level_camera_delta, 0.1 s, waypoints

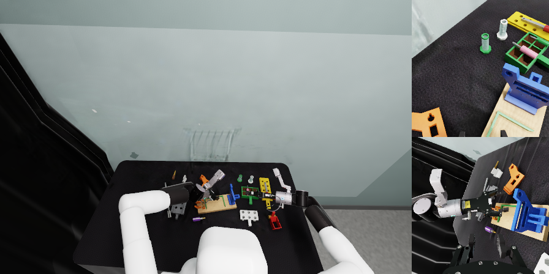R 261 992 554, -90 30 31, 40 85 34, 33. L 80 1124 624, 43 78 46, 65 8 -75, 55. Camera 1197, 2 71 70, 100 -3 0

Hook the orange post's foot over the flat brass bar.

R499501500500500500499 L490491509495482516499
